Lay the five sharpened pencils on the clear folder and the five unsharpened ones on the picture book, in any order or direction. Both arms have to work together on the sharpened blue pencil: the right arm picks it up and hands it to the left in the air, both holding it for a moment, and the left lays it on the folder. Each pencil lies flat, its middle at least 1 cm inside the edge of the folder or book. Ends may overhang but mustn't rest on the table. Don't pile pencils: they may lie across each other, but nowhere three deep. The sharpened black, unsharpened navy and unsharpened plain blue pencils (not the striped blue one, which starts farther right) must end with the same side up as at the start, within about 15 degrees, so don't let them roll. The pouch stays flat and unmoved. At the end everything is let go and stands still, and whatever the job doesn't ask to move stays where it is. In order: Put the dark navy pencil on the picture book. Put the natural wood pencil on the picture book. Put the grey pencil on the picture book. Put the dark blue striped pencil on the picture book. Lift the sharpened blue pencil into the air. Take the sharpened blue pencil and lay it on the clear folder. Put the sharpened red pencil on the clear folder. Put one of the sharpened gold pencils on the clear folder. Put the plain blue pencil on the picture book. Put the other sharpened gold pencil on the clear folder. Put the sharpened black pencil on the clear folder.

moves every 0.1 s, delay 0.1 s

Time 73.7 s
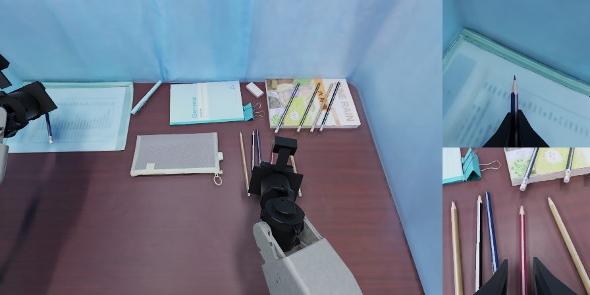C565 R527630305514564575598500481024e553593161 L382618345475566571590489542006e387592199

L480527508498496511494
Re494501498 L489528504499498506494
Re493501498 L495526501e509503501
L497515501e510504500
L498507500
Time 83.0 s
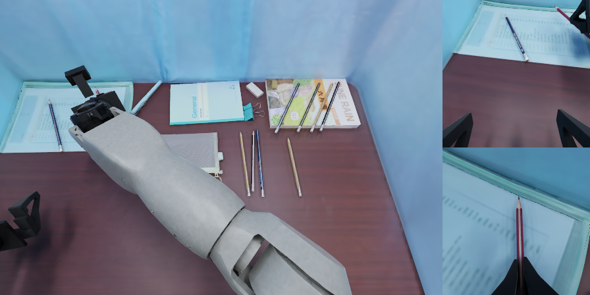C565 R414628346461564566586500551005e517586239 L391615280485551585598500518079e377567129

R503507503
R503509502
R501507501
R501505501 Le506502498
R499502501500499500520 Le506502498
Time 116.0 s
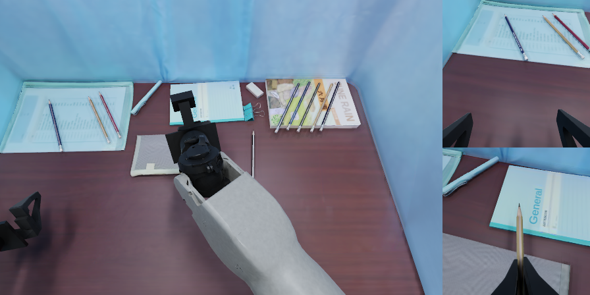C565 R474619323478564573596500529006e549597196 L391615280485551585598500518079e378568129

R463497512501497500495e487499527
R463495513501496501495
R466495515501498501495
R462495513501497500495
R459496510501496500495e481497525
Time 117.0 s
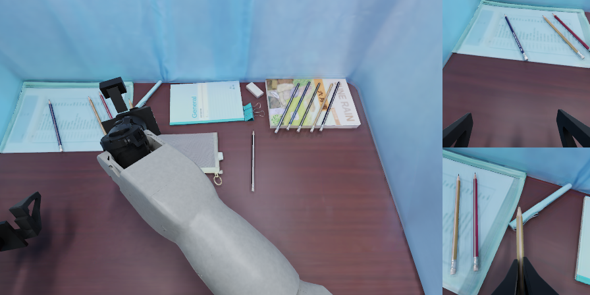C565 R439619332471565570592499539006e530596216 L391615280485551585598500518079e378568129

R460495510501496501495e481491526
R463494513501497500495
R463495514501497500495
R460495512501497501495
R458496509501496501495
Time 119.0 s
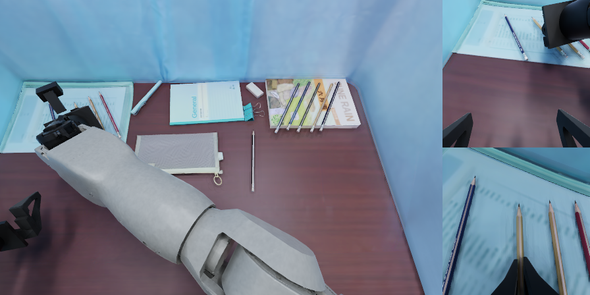C565 R399632338461565566586500551006e509584240 L391615280485551585598500518079e378568129

R501501504500500500520
R500499502500500500520
R500498502501500500515
R500497502
R500498502
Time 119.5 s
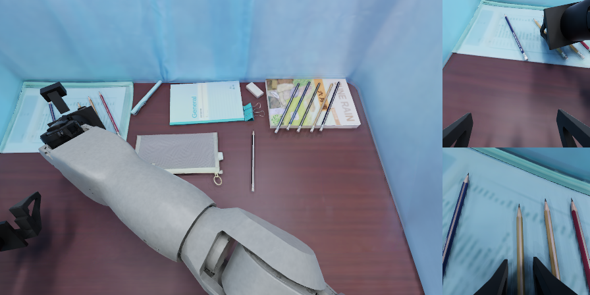C565 R400633339462565566587500550024e509583241 L391615280485551585598500518079e378568129

R499498501
R500498501
R500499501
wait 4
R500490500
R502480500
R513477497501502501500
R525480495503504502500
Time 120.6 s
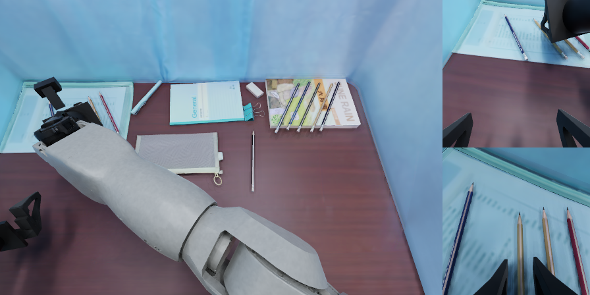C565 R400627340462563567586499550024e510584241 L391615280485551585598500518079e378568129

R536493491503505502500
R540504488502505501500
R540507488502505501500
R538504490503505502500
R538503491503505502500
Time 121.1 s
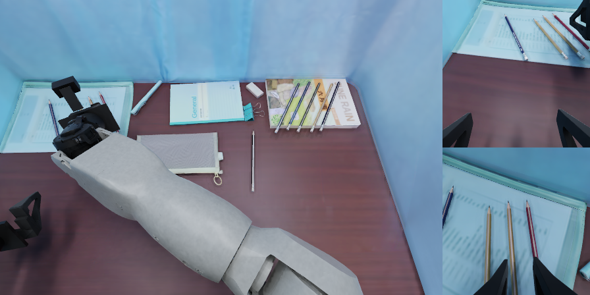C565 R416622336465558574590500543024e524589234 L391615280485551585598500518079e378568129

R539503491503505501500
R539505489503505500500
R538505489502505501500
R537504489502506501500e521509472
R538503490502506500500e518508470
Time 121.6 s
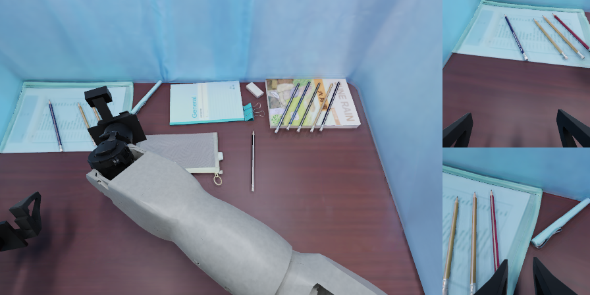C565 R435621333471552581594500534024e538593224 L391615280485551585598500518079e378568129

R536505487501505500500
R535505486500504501500
R538505488500505500500
R539503490500506500500e515504471
R537503490500506500500e512505469
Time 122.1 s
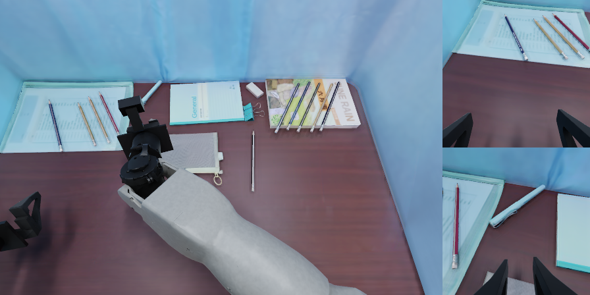C565 R454621329479549584597499525024e548595213 L391615280485551585598500518079e378568129

R534505486499505500500
R531506483498504500500
R536505487498504500500
R539503491498505499500e510501471
R538503490498505499500e505502468
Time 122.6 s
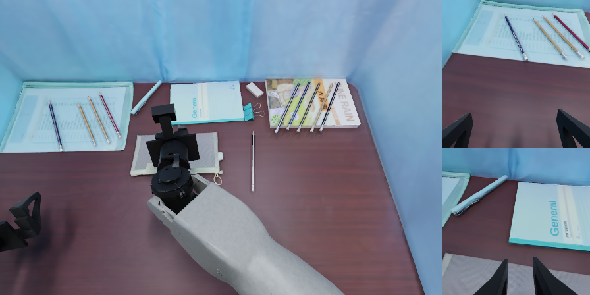C565 R469621325485550585598500518024e554596202 L391615280485551585598500518079e378568129

R533505485497505500500
R527506481496504500500
R533504486496505500500
R539503490496506499500e505499474
R538503490496505499500e501499472
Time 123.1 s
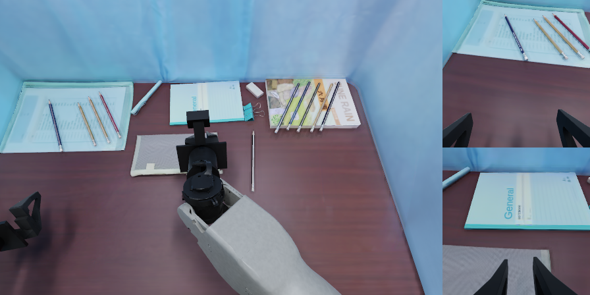C565 R486622321493553584600500508024e558596191 L391615280485551585598500518079e378568129

R532504486495504500500
R527505483494503501500
R531503486495504500500
R538503490496506499500e499498476
R534505490496505500500e495499477
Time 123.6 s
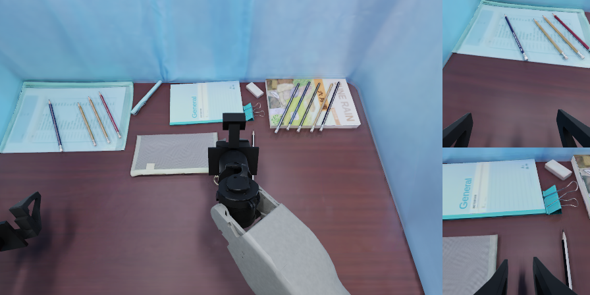C565 R504622317501559581600499500024e561594181 L391615280485551585598500518079e378568129

R516507489496503501500
R506510489496501501500
R509510493497501501500
R511510494
R512509496498502500500e495500491
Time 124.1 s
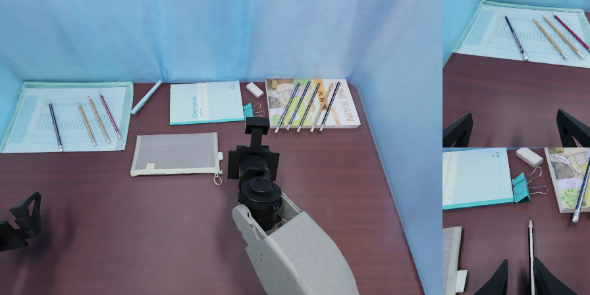C565 R513624314505562578600499495024e560594175 L391615280485551585598500518079e378568129

R508507496e493501492
R502508497
R497509497
R498511498
R499511498
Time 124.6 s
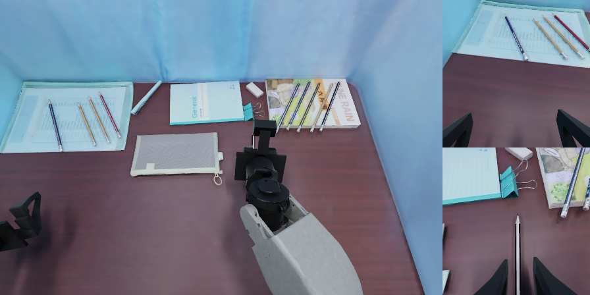C565 R517627313506563577600499492024e560594173 L391615280485551585598500518079e378568129

R499511498
R499508498
R499505498
R499502498e495501497
R499502498e495501497
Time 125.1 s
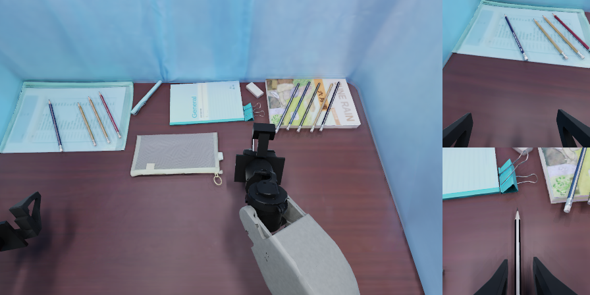C565 R517629313506563577600499493024e560594173 L391615280485551585598500518079e378568129

R497503497
R499502499
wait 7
R501502500
R501505500
R501508500
R500509500
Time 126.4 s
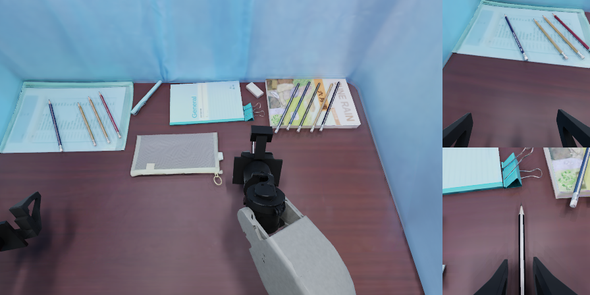C565 R516632313506564577600499493024e558594172 L391615280485551585598500518079e378568129

R500507500
R500504500
R500502500500500500476
R499501500500500500476
R500501500500500500489
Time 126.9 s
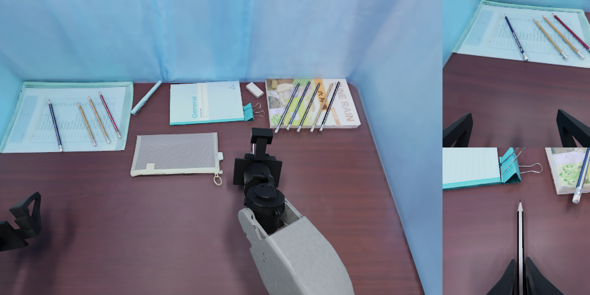C565 R516634313505564577600500493008e558594172 L391615280485551585598500518079e378568129

R501501499500500500494
R501501500500500500494
R500501500500500500494
R500497500
R501494499
R500485500
R499478500
R499484501
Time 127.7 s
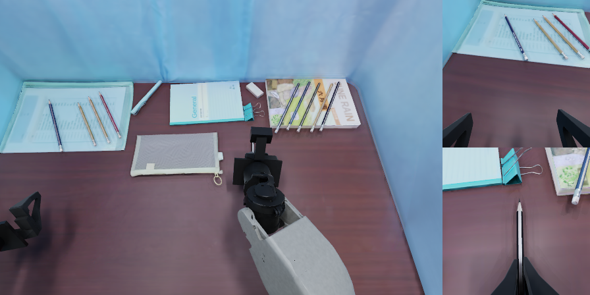C565 R516631312505564576600499494006e558594172 L391615280485551585598500518079e378568129

R501493501e496501498
Re496501498
hold
R498499499
hold
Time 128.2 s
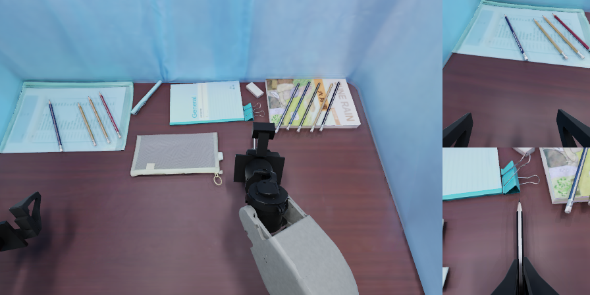C565 R516628313505564577600500493006e557594172 L391615280485551585598500518079e378568129

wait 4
R498489500
R496480501
R486474504501498500495
R478475507501497500495
R470481510501496500495
R464486510501495501495
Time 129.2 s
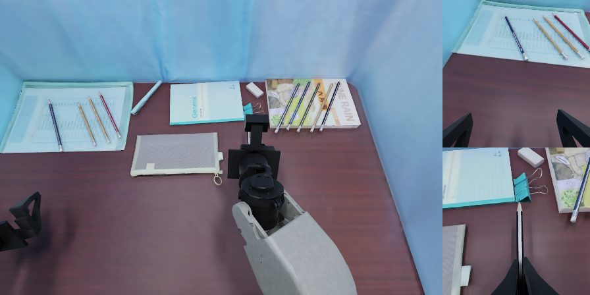C565 R510621313503564576600499497006e555595174 L391615280485551585598500518079e378568129

R464493510501495500495
R467497511500496500495
R467499511500496500495
R466497511501496500495
R466498510501496500495
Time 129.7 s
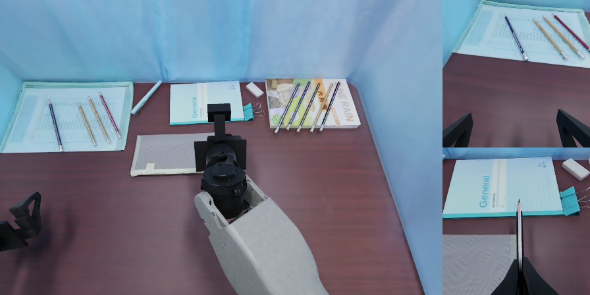C565 R492618317496564577600500506006e547597182 L391615280485551585598500518079e378568129

R466499510500496500495
R466498510500496500495
R465497511501496500495
R465497511501496500495
R465498511500496500495
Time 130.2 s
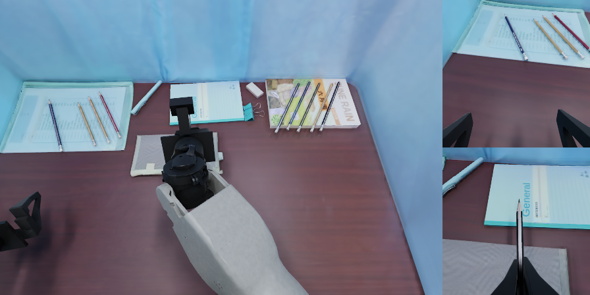C565 R475618320490564576599500513006e540599190 L391615280485551585598500518079e378568129

R465498511500495499495
R465498511501495500495
R465498511501496500495
R466498510500496500495
R464497510500495500495
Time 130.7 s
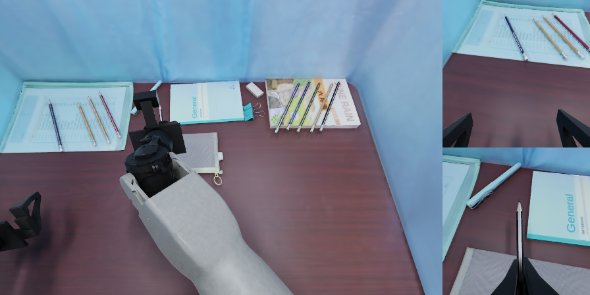C565 R457619324484565575598500521006e531599198 L391615280485551585598500518079e378568129

R464496511501495500495
R465498511501496500495
R465498511501496500495
R464498510501496500495e488495526
R464497511501495500495e489494528
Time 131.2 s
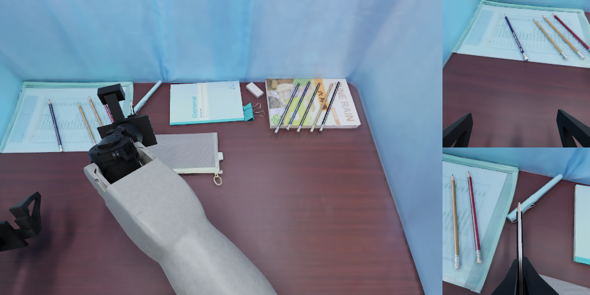C565 R439619327478565573596499529006e523597207 L391615280485551585598500518079e378568129

R466496513501496500495
R467496513501496500495
R465496511500496500495e486491527
R463497509500495500495e488490529
R465496512501496500495
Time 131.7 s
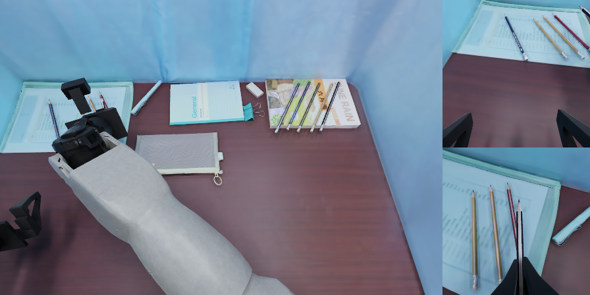C565 R421619330471565570593500538006e515594218 L391615280485551585598500518079e378568129

R466495513502496500495
R464497511501496501495
R463498510500495500495e485485529
R464503509500495500495e486484530
R469504513501496500495
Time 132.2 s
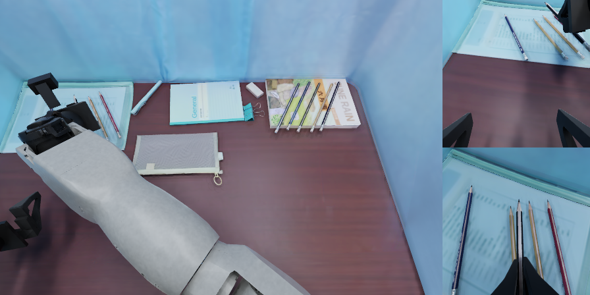C565 R403620334465565568589500546006e507589229 L391615280485551585598500518079e378568129

R485501513
R488508507501498500495
R488513504e498492515
R491518503500498499495e499491516
R495509507
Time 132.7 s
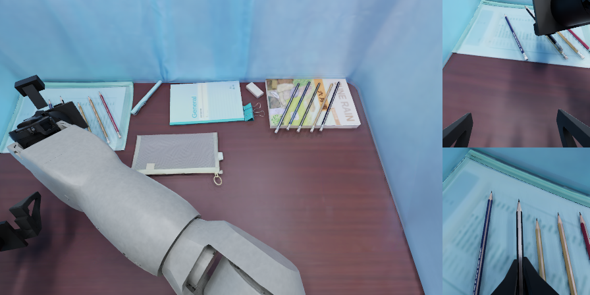C565 R393625336462565566587501550006e502584237 L391615280485551585598500518079e378568129

R501506509
R500507505
R499507502e502496508
R500507502e504496509
R502506504
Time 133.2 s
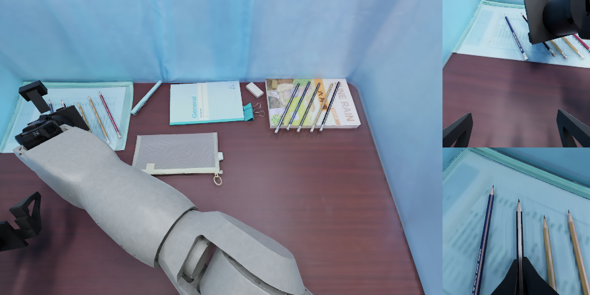C565 R391629336461565565586501551006e502582240 L391615280485551585598500518079e378568129

R505506507
R504507505
R503505503
R502502502501500500520e504497507
R502499503501500500520e505497507
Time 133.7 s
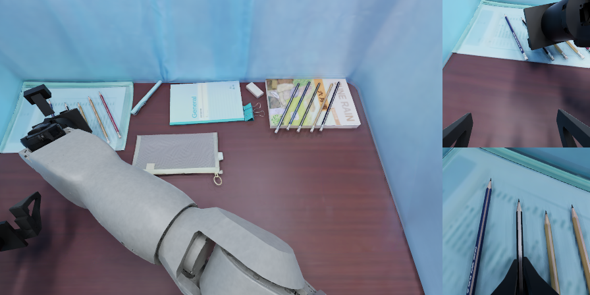C565 R392632337461565566586500550007e502581241 L391615280485551585598500518079e378568129

R503498504501500499515
R505499506
R505500505
R503500503
R502501501
